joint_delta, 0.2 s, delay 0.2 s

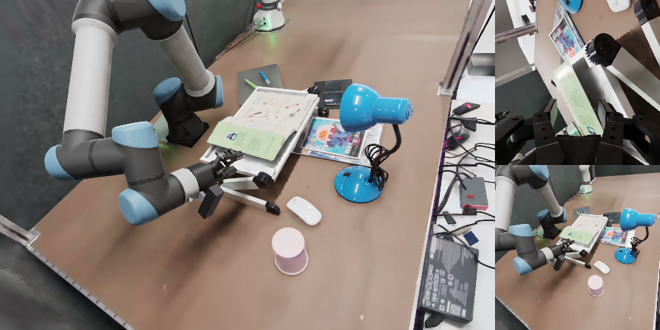R joints -242 -66 91 -57 -56 -48, 435 -231 210, 16 89 -43, -46 -32 -83, 50. Camera 796 -599 729, -45 52 -72, 86 47 -20

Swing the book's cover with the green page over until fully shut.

R530408594421413279500
